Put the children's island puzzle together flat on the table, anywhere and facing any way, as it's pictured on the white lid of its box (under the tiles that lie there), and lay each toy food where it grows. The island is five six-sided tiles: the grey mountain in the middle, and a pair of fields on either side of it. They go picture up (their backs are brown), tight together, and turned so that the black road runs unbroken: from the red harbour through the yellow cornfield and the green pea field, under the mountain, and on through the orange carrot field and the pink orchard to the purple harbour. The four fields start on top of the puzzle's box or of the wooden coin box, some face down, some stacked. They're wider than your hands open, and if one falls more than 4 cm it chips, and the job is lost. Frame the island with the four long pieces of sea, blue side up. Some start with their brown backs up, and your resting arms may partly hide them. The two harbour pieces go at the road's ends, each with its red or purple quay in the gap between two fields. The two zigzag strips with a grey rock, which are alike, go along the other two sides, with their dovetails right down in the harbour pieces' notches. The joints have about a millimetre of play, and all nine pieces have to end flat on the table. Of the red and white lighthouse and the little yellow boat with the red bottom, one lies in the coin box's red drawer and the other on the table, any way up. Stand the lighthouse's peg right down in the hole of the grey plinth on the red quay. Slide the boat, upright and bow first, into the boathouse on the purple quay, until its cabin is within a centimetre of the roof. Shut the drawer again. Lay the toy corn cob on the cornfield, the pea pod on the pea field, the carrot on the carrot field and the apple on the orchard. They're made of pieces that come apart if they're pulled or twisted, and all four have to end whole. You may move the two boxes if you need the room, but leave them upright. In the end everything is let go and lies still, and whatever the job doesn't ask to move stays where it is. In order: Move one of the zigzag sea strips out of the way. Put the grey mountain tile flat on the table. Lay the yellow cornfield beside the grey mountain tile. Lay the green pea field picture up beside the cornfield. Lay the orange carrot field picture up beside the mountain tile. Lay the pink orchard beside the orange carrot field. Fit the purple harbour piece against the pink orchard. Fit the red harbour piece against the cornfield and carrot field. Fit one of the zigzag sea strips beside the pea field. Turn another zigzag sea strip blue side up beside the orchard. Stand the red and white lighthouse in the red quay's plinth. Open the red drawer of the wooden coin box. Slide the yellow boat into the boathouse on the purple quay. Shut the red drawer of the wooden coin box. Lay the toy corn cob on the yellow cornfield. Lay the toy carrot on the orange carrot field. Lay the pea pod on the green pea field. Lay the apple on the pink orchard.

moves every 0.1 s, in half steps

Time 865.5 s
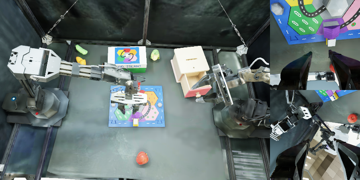C565 R563654313414551492544562435045 L499699309500597475600497492031

L406444539530520496500
L406446537530520496500
L406448537530520498500
L406450539532520498500
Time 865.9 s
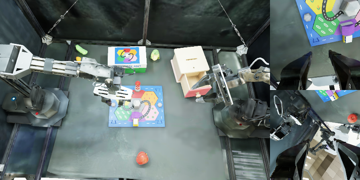C565 R563654313414551492544562435045 L484688316502600492598497480031

L437472525522514501500
L467492514510506501500
L486506507
L492508508
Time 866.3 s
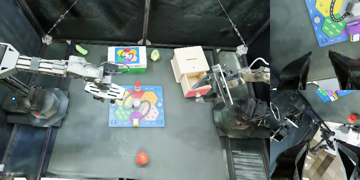C565 R563654313414551492544562435045 L478685317502600498597497476031

L494510508
L494508506
L496506504
L498504502
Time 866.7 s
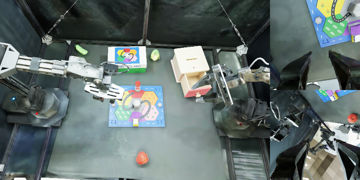C565 R563654313414551492544562435045 L478686318501600499597498475031

L498504502
hold
R506512504508500492500
R510522507513500485500
R512526505517498483500
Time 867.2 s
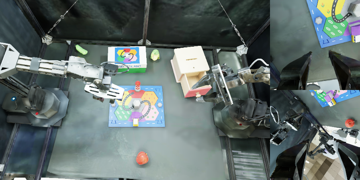C565 R564657315417556495546563438045 L478686318501600499597498475031

R510520501515496485500
R510520503515498485493
R512522505517498483493
R512526505519498481500
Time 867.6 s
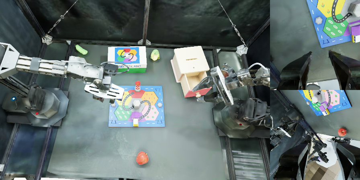C565 R567661316424565500553563443039 L477686318501600499597499475031

R510520505515498485500
R510520505515496485500
R511524509517498483500
R513528509519498481500
